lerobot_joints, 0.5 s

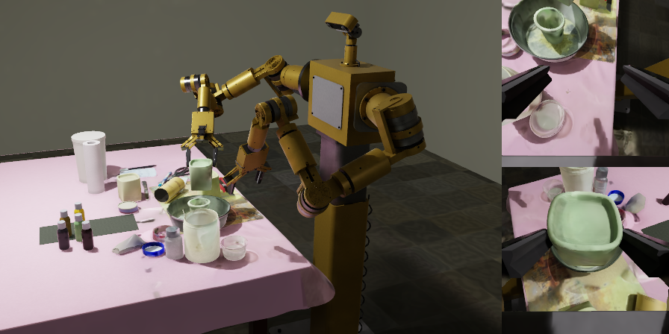R joints -41 50 65 -104 74 86 -14, 478 -113 190, 24 66 -71, 94 -35 -1, 85. L joints 22 73 -55 -96 -77 104 -1, 397 133 192, -4 -58 -82, -98 -15 16, 91. Camera 927 1681 861, -32 -88 -34, -94 34 0
{"right_j1.pos": -41.4, "right_j2.pos": 50.2, "right_j3.pos": 65.2, "right_j4.pos": -104.2, "right_j5.pos": 74.1, "right_j6.pos": 85.9, "right_j7.pos": -13.8, "right_grip.pos": 93, "left_j1.pos": 22.1, "left_j2.pos": 72.9, "left_j3.pos": -54.8, "left_j4.pos": -96.2, "left_j5.pos": -77.5, "left_j6.pos": 104.3, "left_j7.pos": -1.0, "left_grip.pos": 100}

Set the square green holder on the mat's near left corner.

{"right_j1.pos": -42.6, "right_j2.pos": 55.5, "right_j3.pos": 60.9, "right_j4.pos": -120.7, "right_j5.pos": 66.5, "right_j6.pos": 88.7, "right_j7.pos": 3.5, "right_grip.pos": 49, "left_j1.pos": 13.1, "left_j2.pos": 86.7, "left_j3.pos": -52.6, "left_j4.pos": -64.5, "left_j5.pos": -81.0, "left_j6.pos": 96.1, "left_j7.pos": 37.3, "left_grip.pos": 100}
